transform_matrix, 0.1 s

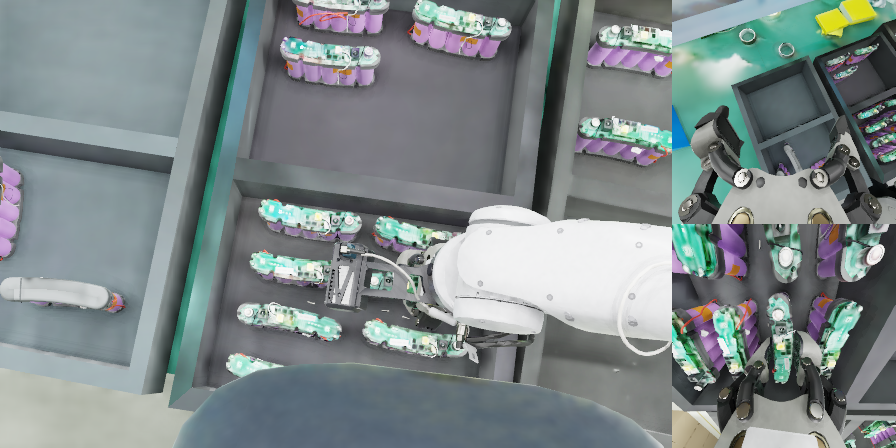R 298 -51 90, 0 24 -97, 100 0 0, 28. L 453 442 367, 73 -33 -60, -39 -92 3, 121. Camera 190 24 1049, 17 3 -98, 15 -99 0
right matrix: -0.001 1.000 0.001 0.298 0.971 0.000 0.239 -0.051 0.239 0.001 -0.971 0.090; gripper: 0.028
left matrix: 0.560 -0.389 0.732 0.453 -0.215 -0.921 -0.326 0.442 0.800 0.025 -0.599 0.367; gripper: 0.121

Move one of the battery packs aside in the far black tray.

right matrix: -0.002 1.000 -0.002 0.297 0.971 0.002 0.240 -0.051 0.240 -0.002 -0.971 0.105; gripper: 0.000
